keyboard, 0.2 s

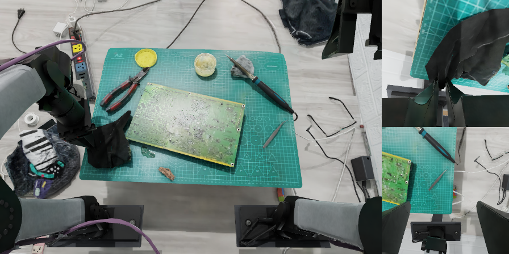R 273 308 259, 0 86 51, 100 1 -1, 87. L -259 567 178, 1 100 -5, 95 1 32, 9. Camera 622, 0 93 37, 100 0 0

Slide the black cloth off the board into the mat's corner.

L> a5 f3 s6 q1 x9
